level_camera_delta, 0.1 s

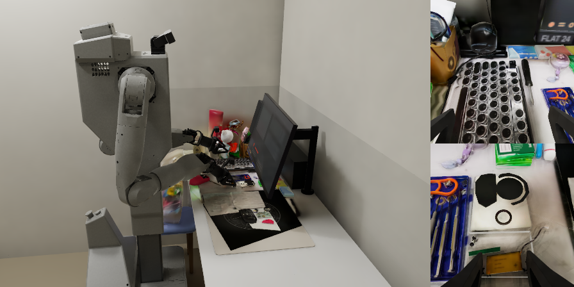R 93 871 1792, 76 64 13, 17 0 -99, 41. L 54 762 2006, 92 38 10, 12 -2 -99, 89. Camera 893, 0 34 94, 100 0 0

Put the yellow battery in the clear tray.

R500500500500500500507 L500500500500500500501
